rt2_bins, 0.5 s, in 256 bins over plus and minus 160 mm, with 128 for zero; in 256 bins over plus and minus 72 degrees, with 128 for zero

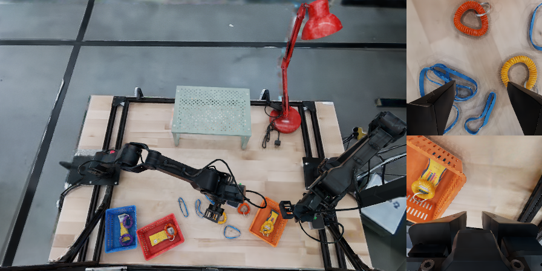R -188 -316 91, -37 7 -93, 6 -99 -10, 19. L -122 -40 51, -6 -27 -96, -93 38 -5, 57. Camera -300 40 1019, 43 0 -90, 2 -100 1

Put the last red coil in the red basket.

0 128 128 129 128 128 128 189 115 90 126 110 139 159 73
